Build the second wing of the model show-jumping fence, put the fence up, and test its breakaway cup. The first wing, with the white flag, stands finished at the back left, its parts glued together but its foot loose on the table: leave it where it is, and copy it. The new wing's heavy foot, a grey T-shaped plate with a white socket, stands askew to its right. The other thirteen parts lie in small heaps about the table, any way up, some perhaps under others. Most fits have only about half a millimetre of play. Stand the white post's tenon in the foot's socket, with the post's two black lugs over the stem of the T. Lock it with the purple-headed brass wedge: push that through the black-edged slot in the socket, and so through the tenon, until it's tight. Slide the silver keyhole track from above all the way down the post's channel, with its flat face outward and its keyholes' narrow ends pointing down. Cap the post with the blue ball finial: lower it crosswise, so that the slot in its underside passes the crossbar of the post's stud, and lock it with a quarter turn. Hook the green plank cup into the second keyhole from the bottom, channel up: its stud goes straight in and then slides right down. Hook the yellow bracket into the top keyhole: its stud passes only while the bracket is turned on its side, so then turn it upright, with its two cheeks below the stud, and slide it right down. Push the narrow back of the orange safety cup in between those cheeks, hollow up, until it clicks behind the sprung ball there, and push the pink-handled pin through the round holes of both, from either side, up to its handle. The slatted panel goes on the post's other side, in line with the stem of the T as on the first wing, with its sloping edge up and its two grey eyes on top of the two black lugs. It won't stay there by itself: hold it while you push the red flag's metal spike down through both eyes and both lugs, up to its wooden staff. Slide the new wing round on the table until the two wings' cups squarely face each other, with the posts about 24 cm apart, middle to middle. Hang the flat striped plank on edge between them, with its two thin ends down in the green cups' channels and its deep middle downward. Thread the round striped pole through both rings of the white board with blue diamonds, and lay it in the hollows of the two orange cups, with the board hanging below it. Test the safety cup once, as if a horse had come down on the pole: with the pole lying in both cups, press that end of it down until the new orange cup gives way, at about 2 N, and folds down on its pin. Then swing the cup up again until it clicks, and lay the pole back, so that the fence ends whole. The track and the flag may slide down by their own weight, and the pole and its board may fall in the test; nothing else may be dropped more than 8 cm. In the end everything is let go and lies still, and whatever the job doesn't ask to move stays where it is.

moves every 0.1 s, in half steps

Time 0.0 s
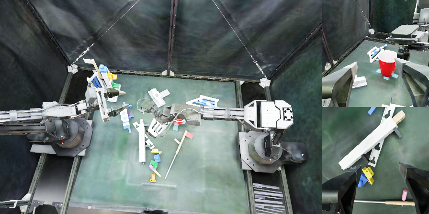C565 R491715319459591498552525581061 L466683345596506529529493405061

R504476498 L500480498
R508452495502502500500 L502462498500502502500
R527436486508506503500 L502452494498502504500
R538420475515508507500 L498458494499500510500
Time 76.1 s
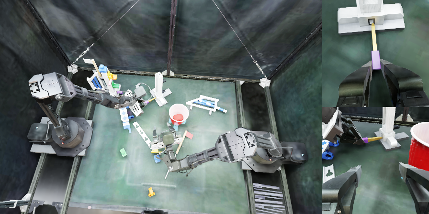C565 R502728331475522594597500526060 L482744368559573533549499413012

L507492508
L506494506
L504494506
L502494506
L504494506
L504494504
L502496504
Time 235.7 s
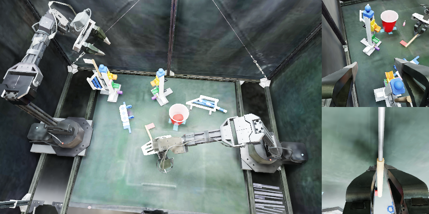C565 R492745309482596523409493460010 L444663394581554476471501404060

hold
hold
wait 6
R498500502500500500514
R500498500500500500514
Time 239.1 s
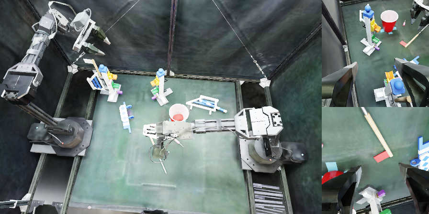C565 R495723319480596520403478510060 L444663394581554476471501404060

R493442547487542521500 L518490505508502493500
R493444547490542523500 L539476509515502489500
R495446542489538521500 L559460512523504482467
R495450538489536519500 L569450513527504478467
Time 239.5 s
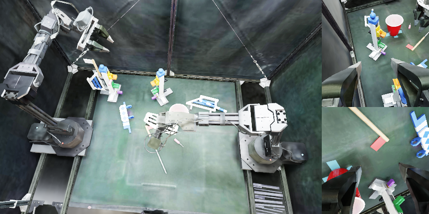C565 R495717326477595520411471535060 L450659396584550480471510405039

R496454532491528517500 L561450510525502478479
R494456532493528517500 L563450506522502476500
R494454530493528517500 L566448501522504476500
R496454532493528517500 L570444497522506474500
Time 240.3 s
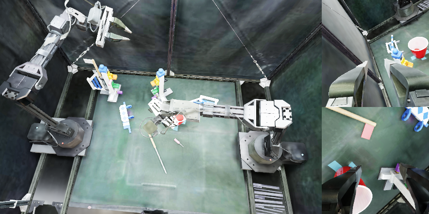C565 R497711335473594520431467564060 L473643395594529484473539412027

R494458527495520514500 L551462490509504481500
R496456524493522517500 L557456486510504477500
R498452530493526519500 L567448483512504473500
R496458526495520514500 L551458484509504479500
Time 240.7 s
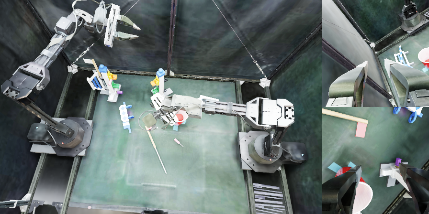C565 R497709339470593520442466574060 L482637392597518483477547415027

R498460528495520514500 L549458482507502479500
R498460528493522515500 L553452480508502477500
R500454532493526517500 L564444475508502473500
R498456526495520516500 L551456478507504481500
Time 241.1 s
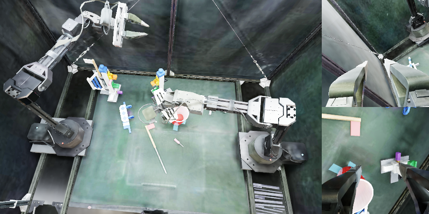C565 R498706342469593520453467582060 L491630388598506482482553417027

R498456526495520516500 L546458477505502482500
R498456526495522516500 L550450476504500478500
R500456530493526517500 L558444470504500474500
R500460526495520514500 L546456473503502480500
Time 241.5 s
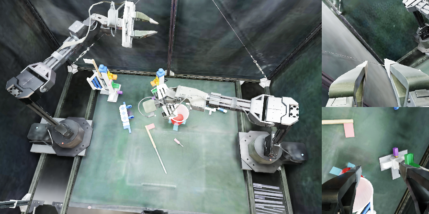C565 R499704346467592520466468588060 L500622384598494482488557419027

R500458528495520514500 L544456471501500480500
R500454528495522516500 L548452469498500478500
R500450530493526519500 L555448462498500476500
R498456526497520516500 L544460467499502482500
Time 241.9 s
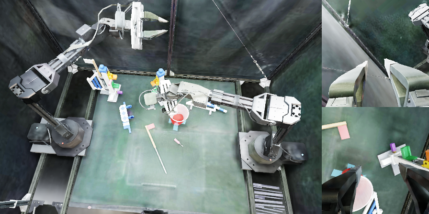C565 R500701349465591521479471593060 L508616378597483482495558419027

R500456526497520516500 L544462465497500482500
R500452528495522518500 L547460463495498480500
R502452532493524519500 L553458454492500478500
R502458528495520514500 L543466459495502484500
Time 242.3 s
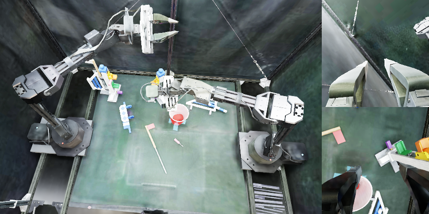C565 R501698353463590522492473596060 L516610372594472483501555417027

R502458524497516514500 L536474467493500488500
R499460518497514514500 L528476472493498490500
R499458520499514514500 L526480472495498490500
R499466518499512512500 L524482470495502492500
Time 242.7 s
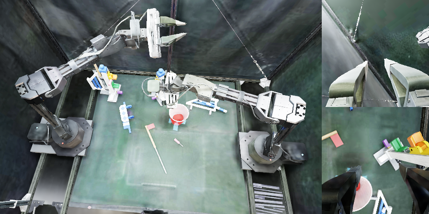C565 R502696355462589523501476597060 L522608367593466485505552415027

R499466518499510510500 L520484476496502494500
R499466516499510510500 L517486481
R499468514501508510500 L513486485500500496500
R499468514501508510500 L513486485500500494500
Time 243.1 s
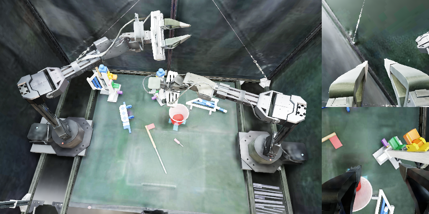C565 R503695356461589523505477597060 L524607364592464486506550413027

R497466514501508510500 L513488483
R499468516501508510500 L513486483498500496500
R499468512501506508500 L507488487
R497470510503504508500 L503490492
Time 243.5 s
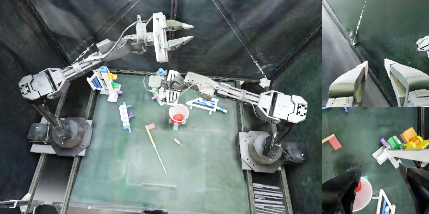C565 R503695357461589523508478597060 L526606363592463487507548412027

R497472508503502508500 L500490496
R497472508503502508500 L500490494
R495472508503502508500 L500490494
R496476506502502506500 L500494496
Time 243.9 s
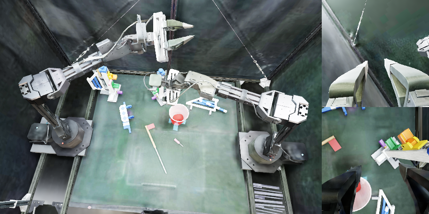C565 R503693357459588524509478597060 L526605362592463487507548413027

R496482504 L500496496
R498492504
hold
hold
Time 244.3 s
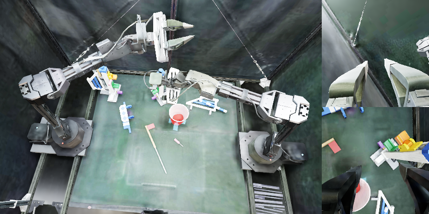C565 R503691358458587525510477597060 L526605362592462486507548413027

hold
hold
R505494510496508504500 L519498479496500498500
R507486518493516509500 L539496453490500495500
R512480523491522511500 L551494434483502493500
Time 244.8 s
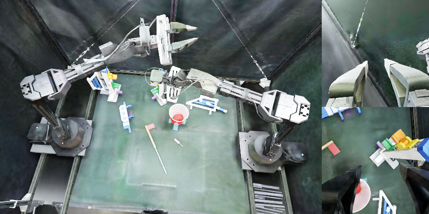C565 R504690360457587525517480597060 L530605357591460488508546412027

R509484517493518509500 L540496447486502497500
R507484514493516509500 L535502453486502499500
R509482513493518511500 L535504451484500501500
R511478519491522513500 L542508437482502503500
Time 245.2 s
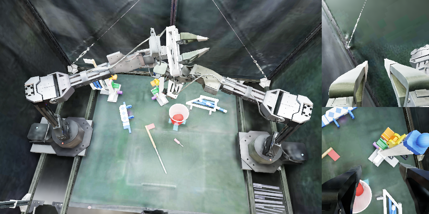C565 R505687363455585527530486594060 L537605348591460491508538408027

R509484515493516509500 L532508446486504503500
R509488515493516509500 L528510448488504503500
R511486515491518509500 L530516448488502505500
R513482519491522511500 L536522437486504507500
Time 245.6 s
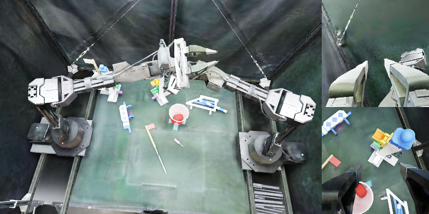C565 R507684367454584528542493591060 L543608338592462493506532405027

R509486513493516509500 L526516444488504507500
R507490512494512506500 L524520448490504507500
R507488510494512506500 L525528450491504509500
R509490511494512506500 L532540444489504513500
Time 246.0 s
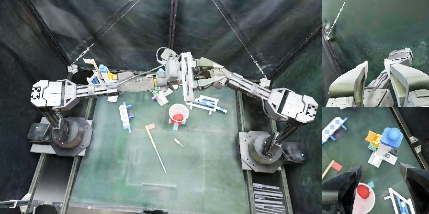C565 R509682369453583530550498586060 L548613328594467493502526404027

R505490508496508506500 L523528452493504509500
R502498504496504502500 L521534460493504509500
L524548468493504511500
L530562468493502513500
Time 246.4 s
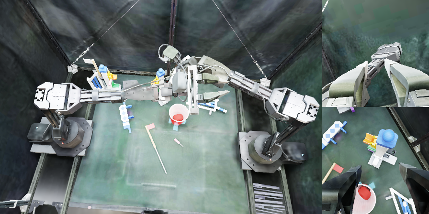C565 R509681370452582530553500585060 L553620321596473492498522402027

L522548472495502510500
R500504498 L520554475497502512500
R500504498 L524566476497502516500
L528578476497500518500
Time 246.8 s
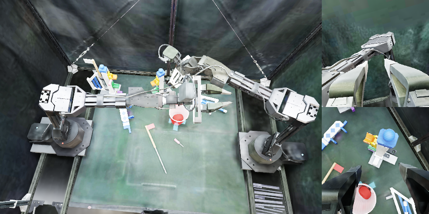C565 R509681370452583530553500585060 L557630316598480492496519402027

L521562478499500514500
R500504500 L519562489501498518500
R498504500 L522572498506494524500
L526580502508492528500
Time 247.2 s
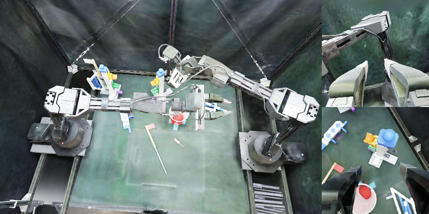C565 R509680370452582530553500585060 L561643314600493494495520402027

R500506500 L524576504508492529500
R500504500 L522576502508494531500
R500506500 L518564505508494526500
L514566505510494527500
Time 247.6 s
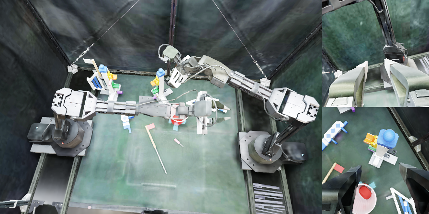C565 R509680370452582530553500585060 L565658315599512498495524403027

R500504500 L513566507512496529500
R500504500 L508556505512496525500
L504556506508496526500
R500504498 L500562506510496529500
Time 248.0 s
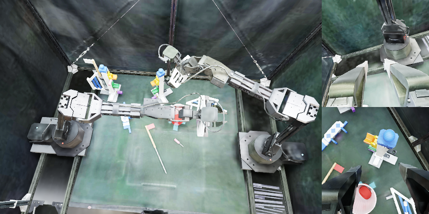C565 R509680370452582530553500585060 L566671316595530502493529405027

L500552504510498523500
R500504500 L496554504510498525500
R500504500 L494558504510500529500
R500504500 L492548503508500526500
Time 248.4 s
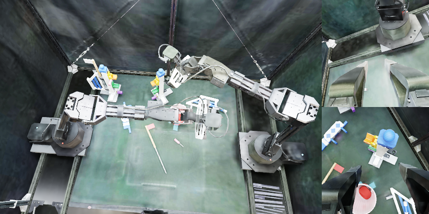C565 R509680370452583530553500585060 L565684317588547505487533407027

R500504500 L488550503508500526500
L484556503508502529500
L488546501508502526500
L482548499508502526500
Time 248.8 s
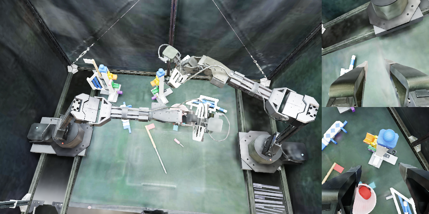C565 R509681370452583530553500585060 L563695318578562507480535408027

L478552498508504529500
L482542497508504524500
L476540498506504526500
L470548494508506531500
